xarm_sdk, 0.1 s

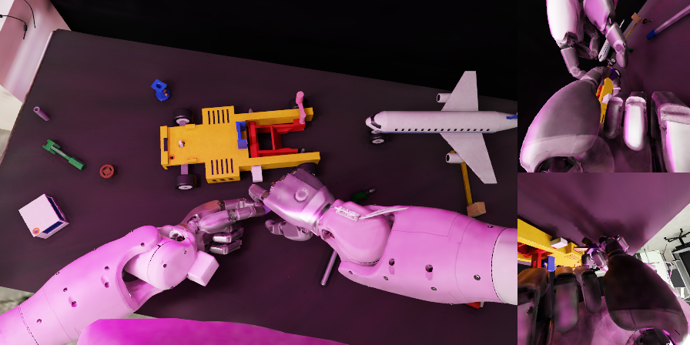R 373 13 79, 6 35 -94, -79 -56 -26, 40, tips -51 -72 200, -48 -121 200, -26 -78 97, -6 -81 91, 13 -87 80. L 376 20 74, 28 -96 10, 27 -2 -96, 11, tips -46 88 189, -46 107 190, -28 80 95, -8 83 91, 11 89 80. Camera 220 2 802, 30 5 -95, 16 -99 0
right.set_servo_cartesian([373.5, 12.9, 78.9, -164.6, 14.1, -50.7])
right.set_gripper_position(364)
right.move_thumb(-50.6, -71.5, 200.2)
right.move_index(-47.7, -121.1, 199.5)
right.move_middle(-26.1, -78.4, 96.9)
right.move_ring(-6.4, -81.1, 91.3)
right.move_little(12.7, -87.2, 79.9)
left.set_servo_cartesian([376.1, 19.5, 73.8, -84.1, 14.9, -162.4])
left.set_gripper_position(100)
left.move_thumb(-45.7, 88.0, 189.1)
left.move_index(-46.4, 107.5, 190.0)
left.move_middle(-27.9, 80.4, 94.6)
left.move_ring(-8.5, 82.8, 90.7)
left.move_little(10.7, 88.9, 80.4)

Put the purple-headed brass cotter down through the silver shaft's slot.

right.set_servo_cartesian([373.2, 4.8, 98.4, -164.6, 14.1, -50.7])
right.set_gripper_position(387)
right.move_thumb(-50.6, -71.7, 200.1)
right.move_index(-47.7, -121.0, 199.5)
left.set_servo_cartesian([375.9, 19.4, 73.9, -84.1, 14.9, -162.5])
left.set_gripper_position(0)
left.move_middle(-27.8, 80.4, 94.7)
left.move_ring(-8.5, 82.8, 90.6)
